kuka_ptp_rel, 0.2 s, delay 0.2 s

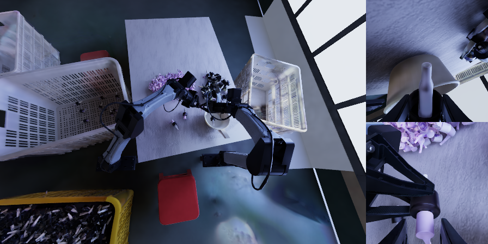R joints -3 85 49 -28 -46 2, 318 -202 120, 33 71 -62, 26 -70 -66, 31. L joints -46 139 124 -46 32 -109, 340 -166 103, -9 -67 -74, 83 -46 31, 29. Camera 31 -11 745, 29 -10 -95, -3 -100 9

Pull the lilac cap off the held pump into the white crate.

R: PTP_REL {A1 -0.87, A2 -0.99, A3 -0.09, A4 -1.60, A5 -0.19, A6 -0.98}
R: GRIP(0.0)
L: PTP_REL {A1 0.64, A2 0.04, A3 -0.59, A4 0.29, A5 0.32, A6 0.65}
L: GRIP(0.0)
